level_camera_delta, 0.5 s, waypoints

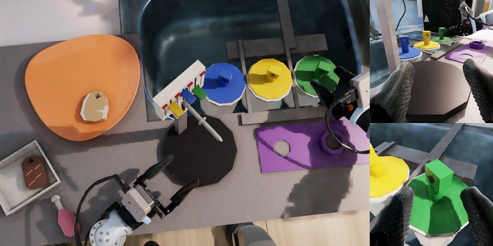R 292 755 295, -50 34 80, 85 2 52, 50. L -11 725 101, 75 -7 66, 66 0 -75, 53. Camera 803, 0 97 26, 100 0 0

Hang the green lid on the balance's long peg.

R492512517499499496497 L500500500500500500502
